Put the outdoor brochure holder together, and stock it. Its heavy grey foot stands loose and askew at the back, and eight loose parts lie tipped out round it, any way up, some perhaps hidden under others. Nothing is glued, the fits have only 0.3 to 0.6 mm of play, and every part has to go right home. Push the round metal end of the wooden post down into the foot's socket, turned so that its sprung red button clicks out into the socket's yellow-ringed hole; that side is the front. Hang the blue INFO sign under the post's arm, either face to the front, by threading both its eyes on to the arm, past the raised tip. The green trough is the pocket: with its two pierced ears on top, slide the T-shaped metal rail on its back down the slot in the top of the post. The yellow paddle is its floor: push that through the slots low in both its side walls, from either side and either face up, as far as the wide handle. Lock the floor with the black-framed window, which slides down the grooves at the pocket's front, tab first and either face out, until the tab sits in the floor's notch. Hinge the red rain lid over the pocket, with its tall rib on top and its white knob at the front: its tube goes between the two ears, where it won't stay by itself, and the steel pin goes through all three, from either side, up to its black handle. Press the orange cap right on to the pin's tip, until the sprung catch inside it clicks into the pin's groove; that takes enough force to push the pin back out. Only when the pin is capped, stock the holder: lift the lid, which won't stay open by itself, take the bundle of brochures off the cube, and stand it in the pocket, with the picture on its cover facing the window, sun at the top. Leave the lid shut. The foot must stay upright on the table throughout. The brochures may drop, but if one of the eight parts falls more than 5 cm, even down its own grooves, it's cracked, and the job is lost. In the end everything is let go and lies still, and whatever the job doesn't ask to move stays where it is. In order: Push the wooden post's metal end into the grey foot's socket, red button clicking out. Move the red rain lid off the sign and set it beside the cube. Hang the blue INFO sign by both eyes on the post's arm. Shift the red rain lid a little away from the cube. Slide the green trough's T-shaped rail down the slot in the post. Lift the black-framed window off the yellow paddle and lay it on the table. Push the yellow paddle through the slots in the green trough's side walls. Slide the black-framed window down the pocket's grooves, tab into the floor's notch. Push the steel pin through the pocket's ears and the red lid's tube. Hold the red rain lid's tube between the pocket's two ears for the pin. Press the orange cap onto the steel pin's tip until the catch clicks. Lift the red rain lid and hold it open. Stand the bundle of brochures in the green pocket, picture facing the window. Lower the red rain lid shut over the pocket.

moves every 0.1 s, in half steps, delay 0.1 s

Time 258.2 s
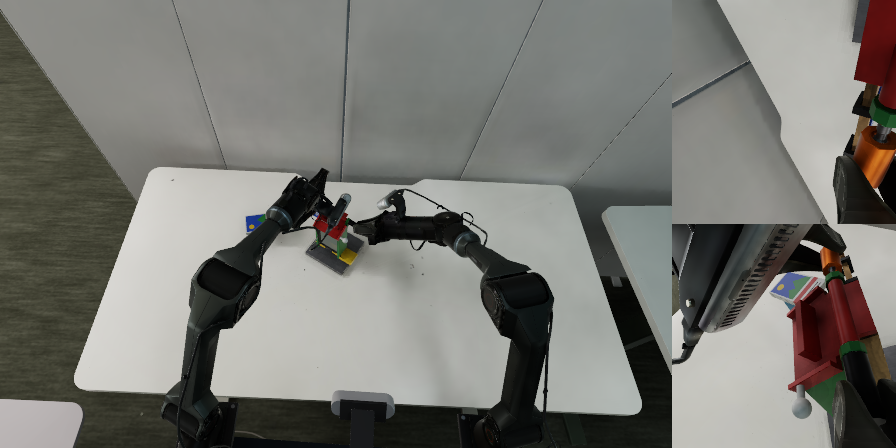C558 R517717382416546527549548572015 L488717403506585553452549427016

L471500516502494502490
L471500516502494502490
L473500516
L477500513
L485500509
L492502504
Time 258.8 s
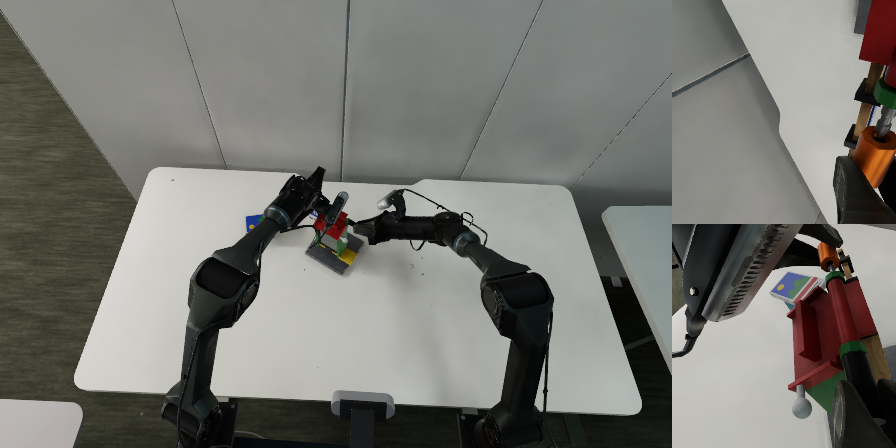C558 R517717382416546527549548572015 L485717404504584554453549426016

hold
hold
hold
hold
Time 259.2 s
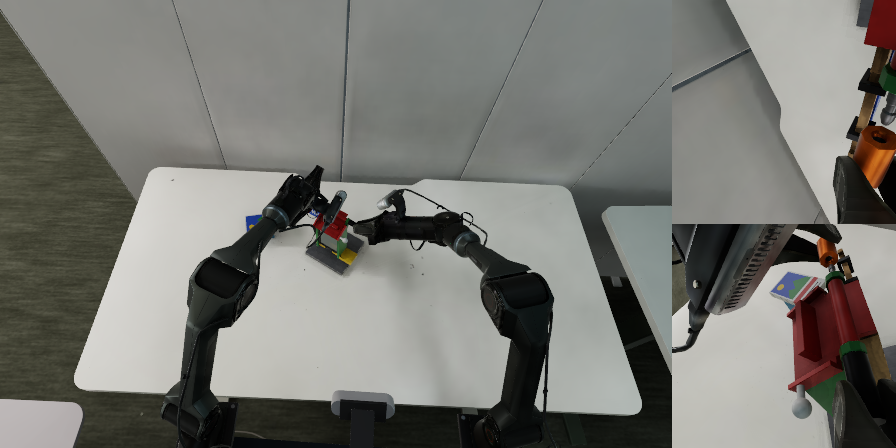C558 R517717382416546527549548572015 L485716405504584554454550427016

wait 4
L502502498
L506500498
L504500498
L504500498
L506500498
L508500496
L510500495
L512502493
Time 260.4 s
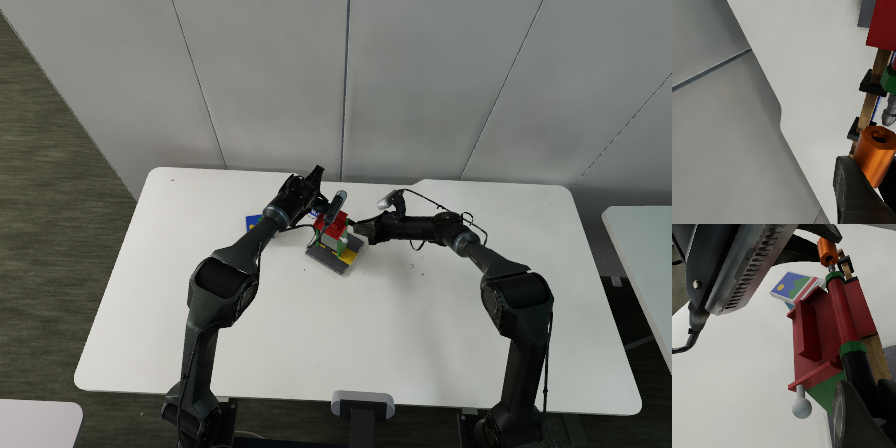C558 R517717382416546527549548572015 L485716405504584554454550427016

L510502493
L510502493
L509502491
L511504491
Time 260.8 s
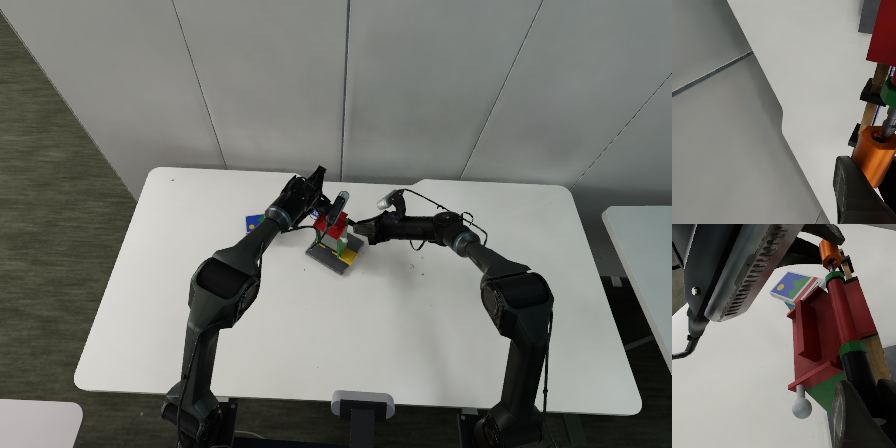C558 R517717382416546527549548572015 L486716405504584555454550427016

L509504491
L509504491
L509506491
L509504491
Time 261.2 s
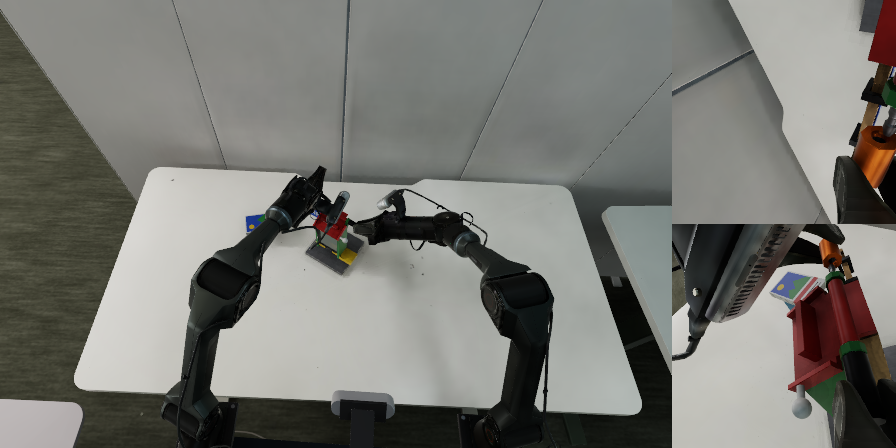C558 R517717382416546527549548572015 L486716405504583555454550427016

L509506491
L507504492
L507504492
L508506494
L508504494
L506504494
L506504494
L506502496
L506502496
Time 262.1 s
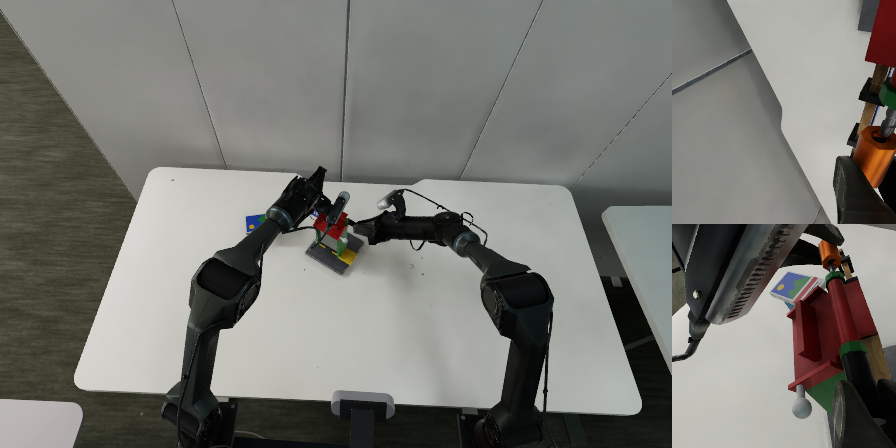C558 R517717382416546527549548572015 L487717404503584554453549427016

L498496504
L489496509
L489498509
L489498509
L490496507
L492498506
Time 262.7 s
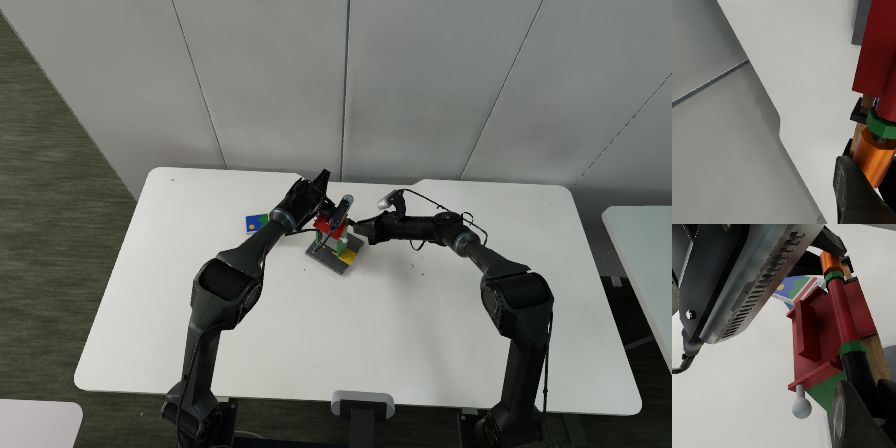C558 R517717382416546527550548572015 L489717403504584554453549427016

L492498506
L494498506
L496498504
hold
hold
